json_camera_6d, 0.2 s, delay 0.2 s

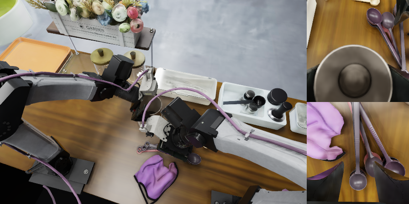R 78 161 637, -34 39 86, 31 -81 49, 48. L 7 27 680, 89 39 26, -20 82 -53, 86. Camera 694, 0 -52 -85
{"right": {"position": [0.078, 0.161, 0.637], "rotation": [-0.886, -0.435, -0.159, 0.311, -0.813, 0.493], "gripper": 0.048}, "left": {"position": [0.007, 0.027, 0.680], "rotation": [0.416, -0.414, -0.810, -0.205, 0.824, -0.527], "gripper": 0.086}}

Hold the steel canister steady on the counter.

{"right": {"position": [0.078, 0.161, 0.637], "rotation": [-0.886, -0.435, -0.159, 0.311, -0.813, 0.493], "gripper": 0.048}, "left": {"position": [-0.004, 0.036, 0.700], "rotation": [0.272, -0.469, -0.840, -0.214, 0.822, -0.528], "gripper": 0.087}}
